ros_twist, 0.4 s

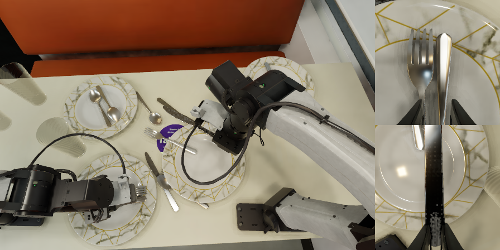R 172 -229 148, 7 12 -99, 87 -50 0, 12. L 34 56 52, 11 -35 -93, -97 -25 -2, 25. Camera -47 -145 688, 44 2 -90, 2 -100 -2

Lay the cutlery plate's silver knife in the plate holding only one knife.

right_twist: {linear: {x: 0.071, y: -0.121, z: 0.086}, angular: {x: 0.00, y: 0.00, z: -0.27}}
right_gripper: {position: 0.000}
left_twist: {linear: {x: 0.120, y: -0.042, z: 0.028}, angular: {x: 0.05, y: -0.01, z: -0.37}}
left_gripper: {position: 0.025}
